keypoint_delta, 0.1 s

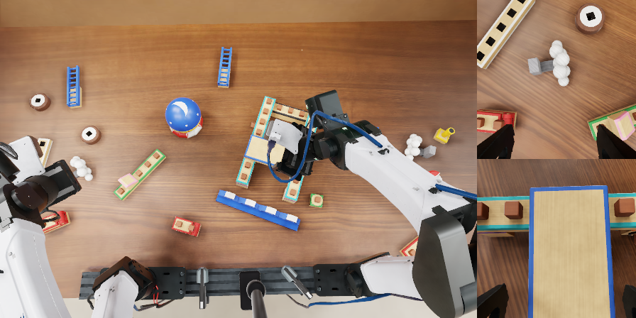R 108 699 234, -49 86 14, 32 2 95, 80. L -376 606 146, -25 87 42, 87 2 49, 54. Camera 780, 0 95 30, 100 0 0

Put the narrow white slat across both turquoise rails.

R510482500500502512502498502 L471498524524502497506500516
